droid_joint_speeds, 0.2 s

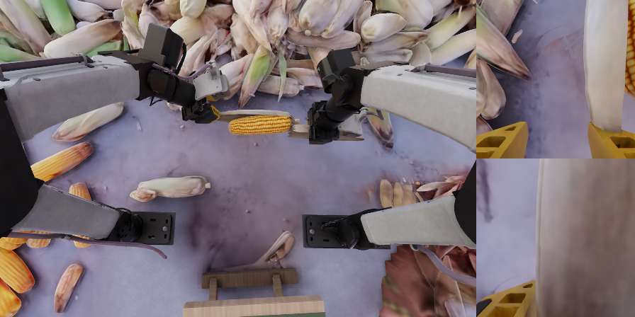R joints 12 98 52 -44 -2 102, 262 -204 104, -1 5 -100, -100 0 1, 25. L joints -19 101 57 -24 34 54, 318 66 149, 11 -62 -78, -98 -18 1, 41. Camera 54 -5 660, 23 2 -97, 2 -100 -1

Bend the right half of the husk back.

[0.02, -0.01, 0.00, 0.01, 0.01, 0.02, 1.00, 0.08, 0.50, 0.67, -0.23, 0.02, 0.10, 0.57]
